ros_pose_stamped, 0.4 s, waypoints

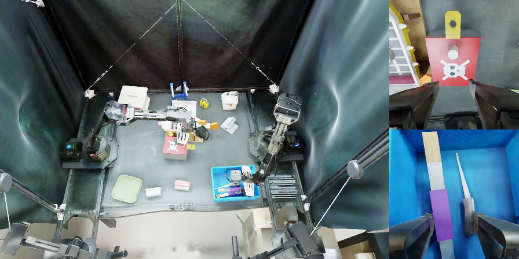R -234 -259 35, 0 50 -86, 100 -3 -2, 44. L -6 30 149, 3 23 -97, -99 14 0, 42. Camera -690 -14 1340, 53 -3 -85, -4 -100 1
right_pose: {position: {x: -0.2340, y: -0.2594, z: 0.0353}, orientation: {x: -0.695, y: -0.670, z: -0.183, w: 0.187}}
right_gripper: {position: 0.0436}
left_pose: {position: {x: -0.0057, y: 0.0300, z: 0.1491}, orientation: {x: -0.653, y: 0.749, z: 0.077, w: 0.087}}
left_gripper: {position: 0.0421}

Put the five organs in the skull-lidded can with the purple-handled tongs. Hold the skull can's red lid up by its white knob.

right_pose: {position: {x: -0.2299, y: -0.2608, z: 0.0311}, orientation: {x: -0.695, y: -0.671, z: -0.186, w: 0.179}}
right_gripper: {position: 0.0439}
left_pose: {position: {x: -0.0077, y: 0.0345, z: 0.1557}, orientation: {x: -0.652, y: 0.749, z: 0.076, w: 0.087}}
left_gripper: {position: 0.0424}
